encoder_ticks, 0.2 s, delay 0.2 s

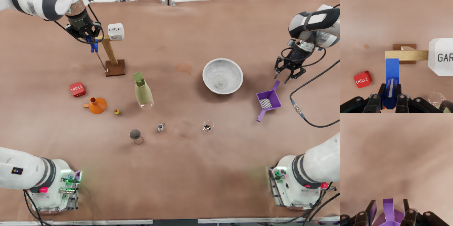R joints 4 24 -12 -123 18 118 11, 438 -541 60, -43 25 -87, -52 -85 1, 45. L joints -13 2 -9 -117 1 119 -26, 516 333 279, -1 1 -100, 8 -100 -1, 18. Camera -82 9 1055, 33 0 -94, -1 -100 -1
2096,2318,1907,651,2256,3389,2173,45,1900,2068,1945,712,2055,3407,1749,18

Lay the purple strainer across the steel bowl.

2094,2330,1917,636,2275,3413,2162,45,1903,2078,1948,708,2050,3422,1757,0
